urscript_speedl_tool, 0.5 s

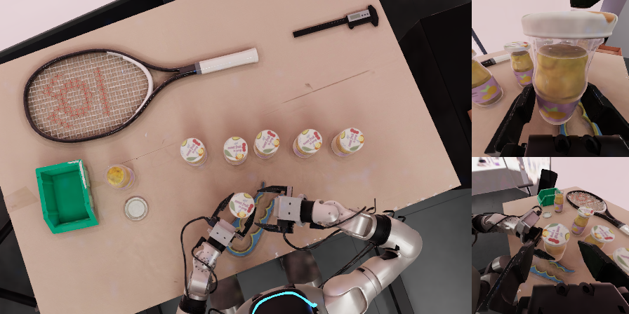R 59 1206 8, -90 43 8, 9 1 100, 71. L 18 1296 17, 55 8 83, 83 -1 -55, 60. Camera 1392, 0 99 10, 100 0 0

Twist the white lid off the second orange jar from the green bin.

speedl(in_tool([0.001, 0.000, 0.060, 0.00, 0.00, 0.00]), a=5) # right
rq_move(34) # right
speedl(in_tool([0.001, 0.000, 0.000, 0.00, 0.00, 0.00]), a=5) # left
rq_move(119) # left
